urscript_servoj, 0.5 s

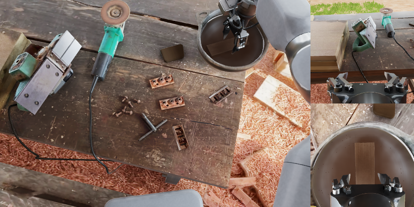R joints -140 -64 75 35 38 13 -77, 660 -338 49, -1 3 -100, 97 23 0, 67. L joints 137 -50 -110 -123 -55 31 47, 299 451 154, 75 -29 -59, -37 -93 -2, 88. Camera 130 -6 885, 37 -4 -93, -12 -99 0
servoj([-2.4386, -1.1220, 1.3140, 0.6159, 0.6551, 0.2286, -1.3391]) # right
rq_move(60) # right
servoj([2.3927, -0.8777, -1.9171, -2.1446, -0.9521, 0.5365, 0.8198]) # left
rq_move(0) # left

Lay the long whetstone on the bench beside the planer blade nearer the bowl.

servoj([-2.4397, -1.1348, 1.2635, 0.6099, 0.6978, 0.2382, -1.3144]) # right
rq_move(64) # right
